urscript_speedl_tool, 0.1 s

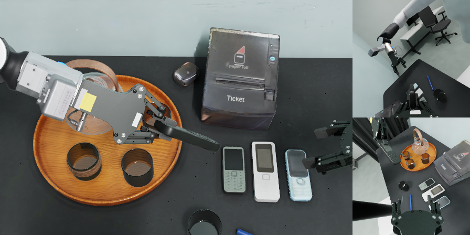R 222 598 332, -74 65 18, 46 29 84, 69. L -15 549 336, 90 39 -19, -40 55 -73, 14. Camera 848, 0 84 54, 100 0 0

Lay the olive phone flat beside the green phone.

speedl(in_tool([0.035, -0.071, -0.016, 0.32, 0.25, -0.41]), a=5) # right
rq_move(0) # right
speedl(in_tool([0.041, -0.007, 0.112, -0.22, 0.15, 0.65]), a=5) # left
rq_move(255) # left
